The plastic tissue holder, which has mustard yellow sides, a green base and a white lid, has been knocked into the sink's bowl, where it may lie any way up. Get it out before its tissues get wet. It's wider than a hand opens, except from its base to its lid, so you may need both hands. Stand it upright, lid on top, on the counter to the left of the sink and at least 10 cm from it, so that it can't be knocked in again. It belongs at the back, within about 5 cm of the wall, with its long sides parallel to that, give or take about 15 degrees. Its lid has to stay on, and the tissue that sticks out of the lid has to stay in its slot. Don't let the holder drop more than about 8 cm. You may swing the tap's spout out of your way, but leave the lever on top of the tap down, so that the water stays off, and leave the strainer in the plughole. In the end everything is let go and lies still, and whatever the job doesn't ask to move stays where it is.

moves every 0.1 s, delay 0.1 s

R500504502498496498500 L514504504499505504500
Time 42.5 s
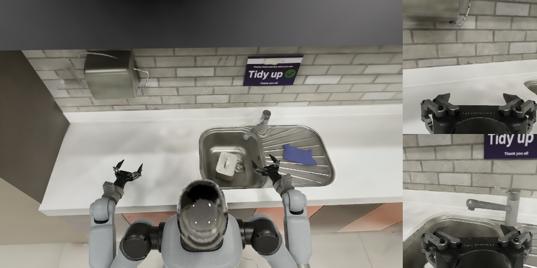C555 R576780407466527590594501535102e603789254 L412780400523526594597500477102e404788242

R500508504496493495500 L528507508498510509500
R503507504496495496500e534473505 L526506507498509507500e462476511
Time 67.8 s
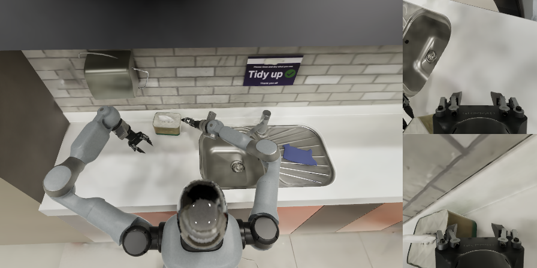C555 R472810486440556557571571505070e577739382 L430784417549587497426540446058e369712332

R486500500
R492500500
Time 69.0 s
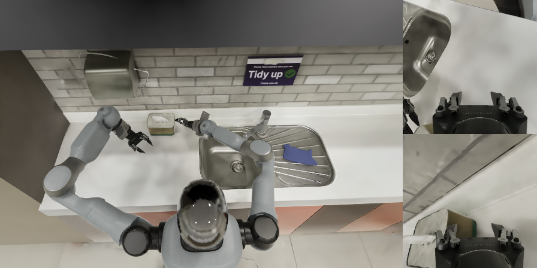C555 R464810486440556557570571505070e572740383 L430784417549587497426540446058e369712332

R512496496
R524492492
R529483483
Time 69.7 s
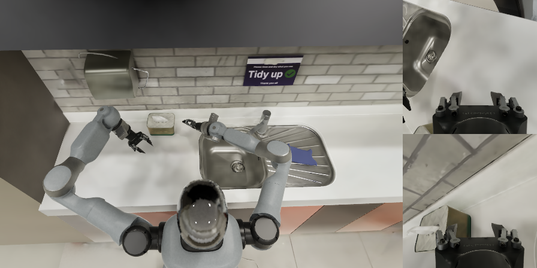C555 R478799474440556557570571504070e591733378 L430784417549587497426540446058e369712332

R500493490
R499500498
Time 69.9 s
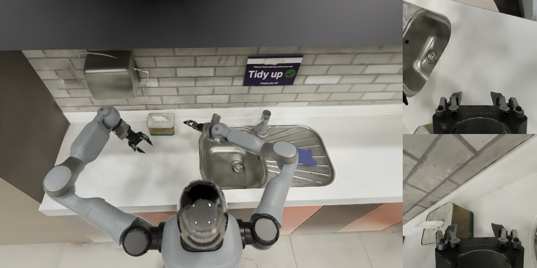C555 R478797471440556557570571505070e594732376 L430784417549587497426540446058e369712332

hold
hold
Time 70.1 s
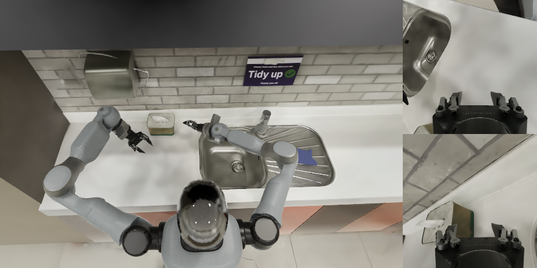C555 R478797471440556557570571505070e594732376 L430784417549587497426540446058e369712332

hold
hold
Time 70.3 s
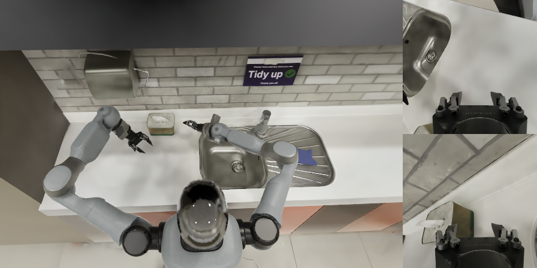C555 R478797471440556557570571505070e594732376 L430784417549587497426540446058e369712332

hold
hold
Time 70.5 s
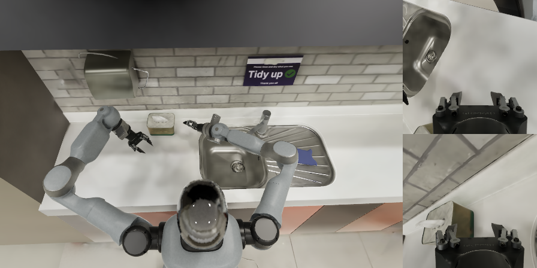C555 R478797471440556557570571505070e594732376 L430784417549587497426540446058e369712332

hold
hold
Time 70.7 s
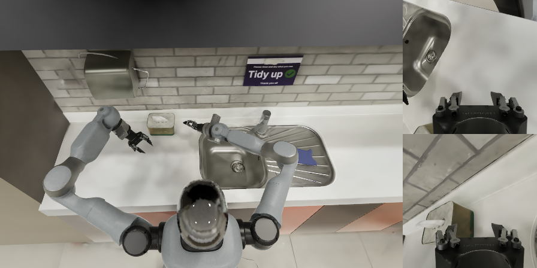C555 R478797471440556557570571505070e594732376 L430784417549587497426540446058e369712332

hold
hold
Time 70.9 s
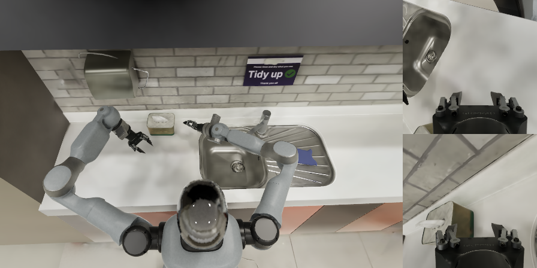C555 R478797471440556557570571505070e594732376 L430784417549587497426540446058e369712332

hold
hold
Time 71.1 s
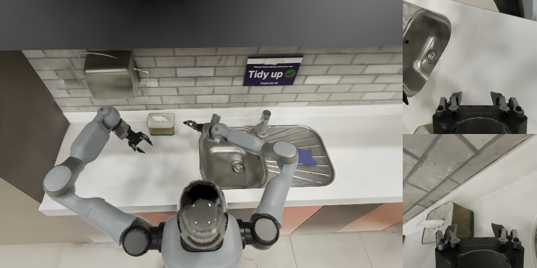C555 R478797471440556557570571505070e594732376 L430784417549587497426540446058e369712332

done
